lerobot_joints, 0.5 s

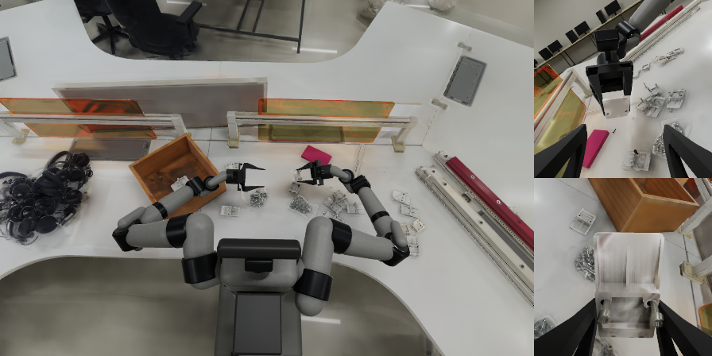R joints -10 68 -17 -107 27 -33 -65, 420 -151 194, 4 91 -40, 89 15 44, 44. L joints -23 63 -44 -120 23 -33 -39, 365 2 264, 2 -100 -8, -87 2 -50, 61. Camera -163 -9 1229, 48 -1 -88, 2 -100 2
{"right_j1.pos": -9.7, "right_j2.pos": 67.7, "right_j3.pos": -17.2, "right_j4.pos": -107.0, "right_j5.pos": 26.5, "right_j6.pos": -33.1, "right_j7.pos": -65.0, "right_grip.pos": 49, "left_j1.pos": -23.0, "left_j2.pos": 63.3, "left_j3.pos": -44.1, "left_j4.pos": -119.9, "left_j5.pos": 23.2, "left_j6.pos": -33.3, "left_j7.pos": -38.8, "left_grip.pos": 68}

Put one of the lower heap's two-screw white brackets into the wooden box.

{"right_j1.pos": -2.6, "right_j2.pos": 58.1, "right_j3.pos": -20.9, "right_j4.pos": -113.0, "right_j5.pos": 31.9, "right_j6.pos": -41.3, "right_j7.pos": -58.8, "right_grip.pos": 0, "left_j1.pos": -22.7, "left_j2.pos": 62.7, "left_j3.pos": -43.9, "left_j4.pos": -119.4, "left_j5.pos": 23.3, "left_j6.pos": -33.9, "left_j7.pos": -39.1, "left_grip.pos": 69}
